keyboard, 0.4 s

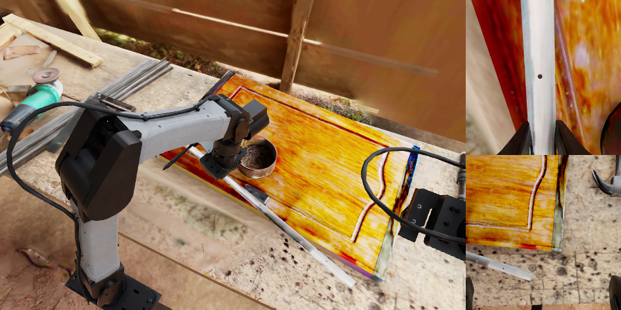R 302 388 134, 18 89 42, 90 2 -44, 98. L -34 619 377, -14 98 15, 70 -1 71, 18. Camera 691, 0 82 57, 100 0 0

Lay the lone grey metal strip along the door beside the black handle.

L> d20 f2 s27 q5 x18
